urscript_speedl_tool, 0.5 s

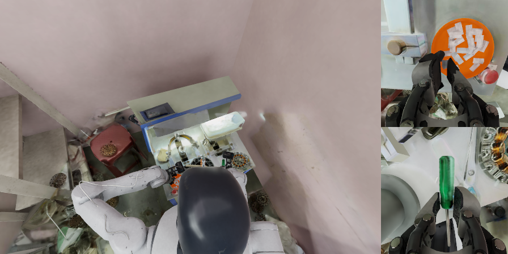R 250 1124 306, -6 87 49, 98 13 -12, 20. L -89 1139 240, 32 93 17, 45 2 -89, 3. Camera 1184, 2 88 48, 100 -2 0

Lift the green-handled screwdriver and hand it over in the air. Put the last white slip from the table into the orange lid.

speedl(in_tool([0.000, 0.000, 0.000, 0.00, 0.00, 0.00]), a=5) # right
rq_move(255) # right
speedl(in_tool([0.008, 0.025, 0.041, 0.01, 0.07, -0.03]), a=5) # left
rq_move(255) # left
